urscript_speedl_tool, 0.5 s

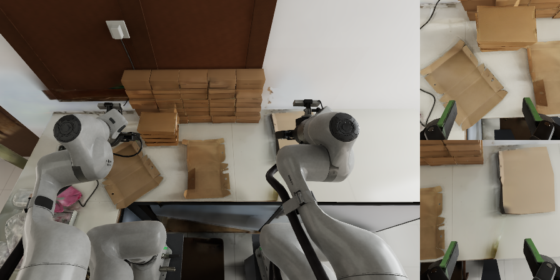R 305 701 471, 1 86 51, 100 -1 -1, 91. L -348 713 475, 0 87 49, 100 0 1, 91. Camera 1099, -1 84 55, 100 2 0

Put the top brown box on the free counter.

speedl(in_tool([0.047, -0.227, 0.117, 0.23, 0.04, -0.32]), a=5) # right
rq_move(45) # right
speedl(in_tool([0.064, -0.043, 0.116, -0.17, -0.01, 0.38]), a=5) # left
rq_move(45) # left
